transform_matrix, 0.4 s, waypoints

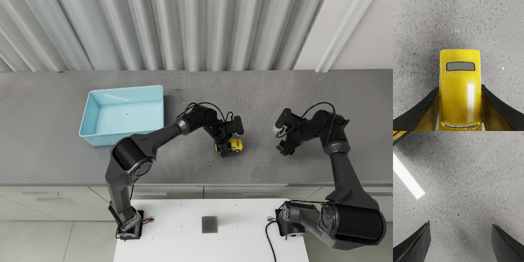R 235 -275 101, 29 17 -94, 78 -62 13, 67. L 244 -77 53, -1 -44 -90, -100 -4 3, 41. Camera -169 30 781, 55 2 -83, 0 -100 -2
right matrix: 0.560 0.777 0.288 0.235 0.769 -0.617 0.170 -0.275 0.309 0.126 -0.943 0.101; gripper: 0.067
left matrix: 0.050 -0.999 -0.006 0.244 -0.895 -0.042 -0.445 -0.077 0.444 0.028 -0.896 0.053; gripper: 0.041

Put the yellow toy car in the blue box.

right matrix: 0.560 0.777 0.288 0.235 0.768 -0.617 0.170 -0.275 0.310 0.127 -0.942 0.101; gripper: 0.068
left matrix: 0.049 -0.999 0.003 0.248 -0.896 -0.045 -0.441 -0.071 0.440 0.019 -0.898 0.068; gripper: 0.000
